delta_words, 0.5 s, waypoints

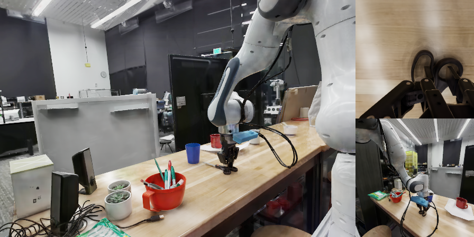R 215 340 841, 0 100 0, -77 0 -64, 27. Camera 361, -1 12 99, 100 6 0

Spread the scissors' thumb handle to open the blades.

R left 1 down 4 away 3 tipaway 0 open 1
